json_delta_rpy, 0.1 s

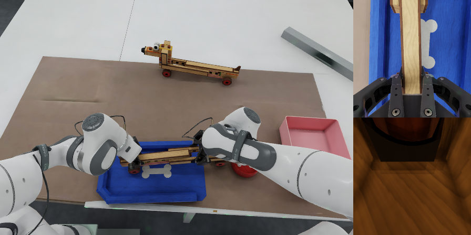R 358 -65 75, -7 47 -88, -99 -14 1, 64. L 321 153 73, 3 -29 -96, -99 -14 1, 32. Camera 0 -1 975, 51 1 -86, 6 -100 2

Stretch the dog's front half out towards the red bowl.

{"right": {"position": {"x": 0.6, "y": -3.6, "z": 0.5}, "rotation": {"roll": -0.1, "pitch": -0.1, "yaw": 0.5}, "grip": 0.28}, "left": {"position": {"x": 0.7, "y": 0.1, "z": -0.4}, "rotation": {"roll": -0.3, "pitch": -0.1, "yaw": -0.4}, "grip": 0.00}}
